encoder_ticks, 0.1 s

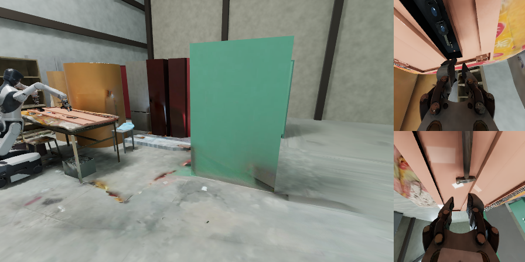R joints 50 -67 -116 -72 -42 -35 -18, 446 -599 136, 10 -30 -95, 99 3 10, 31. L joints 136 70 -85 -63 71 -37 32, 537 496 171, 16 30 -94, -87 49 1, 10. Camera -1482 -3700 657, 88 39 -28, 40 -92 0
2617,1290,732,1224,1571,1645,1841,31,3595,2843,1082,1326,2861,1627,2409,10

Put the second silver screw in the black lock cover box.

2617,1290,732,1224,1571,1645,1841,72,3592,2843,1085,1321,2863,1633,2409,50
